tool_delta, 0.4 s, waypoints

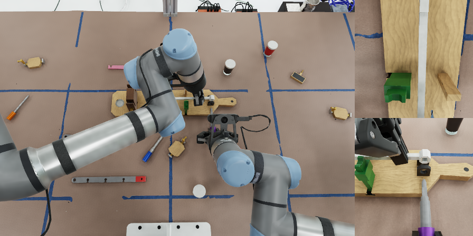R 140 778 241, 0 84 55, 100 -1 2, 22. L 97 753 364, 28 96 0, -2 0 100, 8. Camera 813, 1 94 35, 100 -2 0

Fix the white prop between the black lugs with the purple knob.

R500500500500500500478 L502502505500501499492
